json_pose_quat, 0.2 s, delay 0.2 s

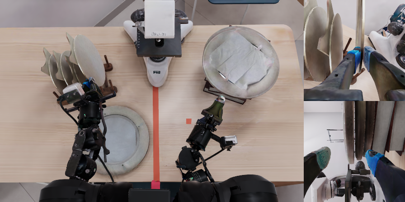R 300 -194 164, 86 -52 1, 1 0 -100, 51. L 371 193 188, 97 11 -23, 19 -92 36, 3. Camera 7 3 998, 34 1 -94, -2 -100 -1
{"right": {"position": [0.300, -0.194, 0.164], "rotation": [0.350, -0.345, 0.615, -0.617], "gripper": 0.051}, "left": {"position": [0.371, 0.193, 0.188], "rotation": [0.083, 0.762, 0.188, 0.614], "gripper": 0.003}}

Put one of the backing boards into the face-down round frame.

{"left": {"position": [0.371, 0.197, 0.211], "rotation": [0.082, 0.755, 0.186, 0.624], "gripper": 0.000}}
